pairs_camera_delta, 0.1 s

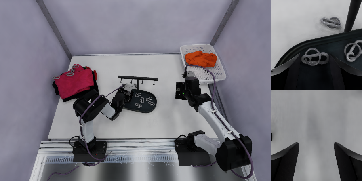R 288 18 930, 1 -27 96, 100 -3 -2, 59. L -59 14 1063, 32 -63 71, 93 37 -8, 48. Camera 955, -2 -52 -86

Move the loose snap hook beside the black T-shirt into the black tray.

R: position x=+0 y=+0 z=+0 rotation rx=-0.1 ry=+0.0 rz=+0.0 grip=+1 | L: position x=-2 y=+3 z=+4 rotation rx=-0.7 ry=-0.6 rz=+0.3 grip=-42
